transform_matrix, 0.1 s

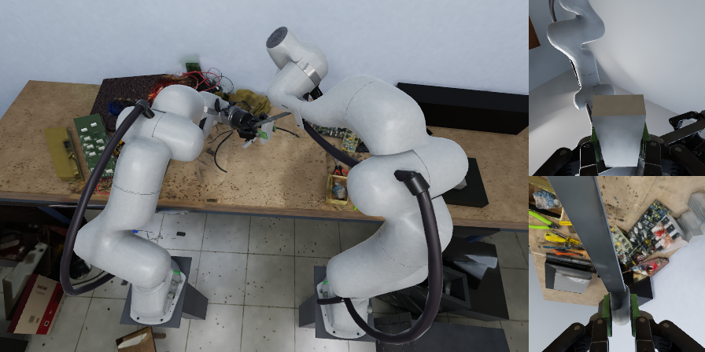R 577 -209 346, 19 -51 -84, 93 38 -2, 23. L 472 -28 285, -59 -74 31, 77 -63 -4, 42. Camera -175 -32 1109, 49 1 -87, 6 -100 2
right matrix: -0.324 0.927 0.190 0.577 0.774 0.375 -0.510 -0.209 -0.544 -0.018 -0.839 0.346; gripper: 0.023
left matrix: -0.225 0.774 -0.591 0.472 -0.220 -0.632 -0.744 -0.028 -0.949 -0.038 0.313 0.285; gripper: 0.042

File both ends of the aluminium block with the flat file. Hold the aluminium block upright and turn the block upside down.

right matrix: -0.378 0.897 0.229 0.564 0.728 0.441 -0.524 -0.161 -0.571 -0.032 -0.820 0.343; gripper: 0.000
left gripper: 0.002
